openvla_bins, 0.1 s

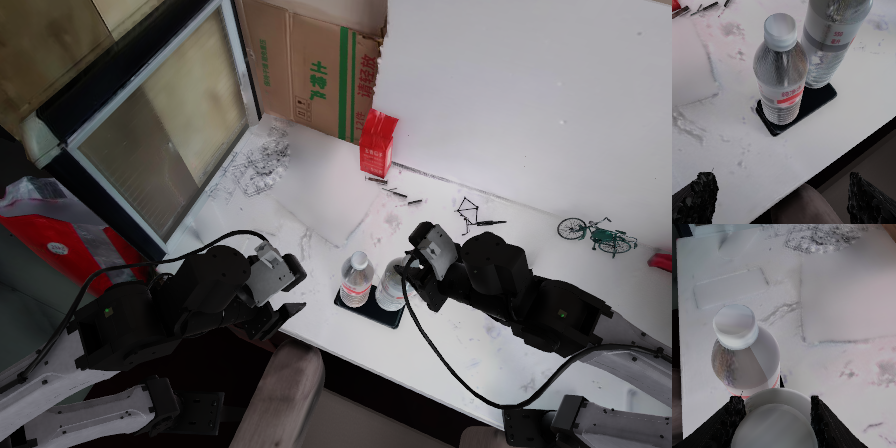R 124 70 638, -63 -19 76, 64 -68 36, 34. L -77 109 588, 61 0 80, 53 74 -40, 65. Camera 871, 1 -48 -88

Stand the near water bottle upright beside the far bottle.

128 128 128 127 128 128 0 128 128 128 128 128 128 179
